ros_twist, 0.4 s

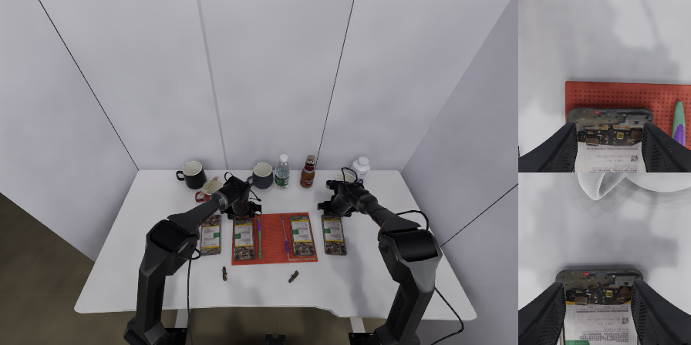R 421 -248 41, 25 0 -97, -7 -100 -2, 46. L 398 96 42, 14 2 -99, 9 -100 0, 46. Camera -87 7 853, 66 3 -75, 2 -100 -2

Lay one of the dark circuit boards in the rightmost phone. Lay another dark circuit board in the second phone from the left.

right_twist: {linear: {x: 0.000, y: -0.004, z: -0.016}, angular: {x: 0.00, y: 0.01, z: -0.02}}
right_gripper: {position: 0.041}
left_twist: {linear: {x: -0.003, y: 0.003, z: -0.018}, angular: {x: 0.00, y: 0.00, z: 0.00}}
left_gripper: {position: 0.042}
